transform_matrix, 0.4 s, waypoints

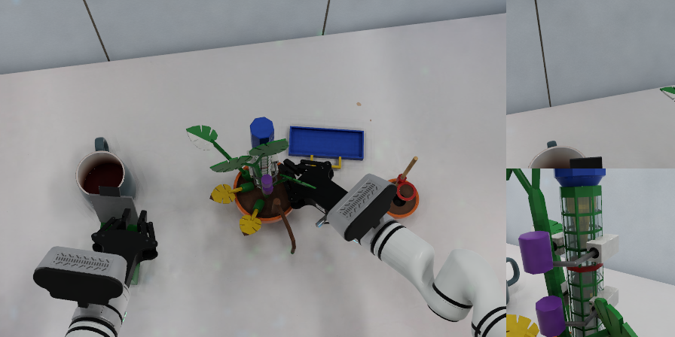R 461 -71 65, 73 57 -37, 62 -79 0, 5. L 379 162 143, 83 -19 -52, -24 -97 -2, 17. Camera 102 23 1030, 35 -4 -94, -11 -99 0
right matrix: 0.289 0.617 0.732 0.461 0.232 -0.787 0.572 -0.071 0.929 0.005 -0.371 0.065; gripper: 0.005
left matrix: 0.504 -0.235 0.831 0.379 -0.142 -0.972 -0.189 0.162 0.852 -0.023 -0.523 0.143; gripper: 0.017

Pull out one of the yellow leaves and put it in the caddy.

right matrix: 0.290 0.617 0.732 0.461 0.232 -0.787 0.572 -0.071 0.929 0.004 -0.371 0.065; gripper: 0.000
left matrix: 0.602 -0.322 0.731 0.365 -0.230 -0.946 -0.227 0.103 0.765 -0.031 -0.643 0.136; gripper: 0.037
